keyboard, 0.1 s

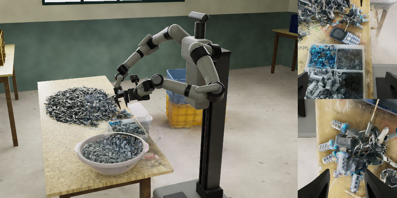R -167 794 2028, 28 93 -25, -93 20 -31, 41. L -83 638 1743, -29 63 72, 93 0 37, 89. Camera 856, 0 34 94, 100 0 0

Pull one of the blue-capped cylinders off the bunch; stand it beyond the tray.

R> d1 f3
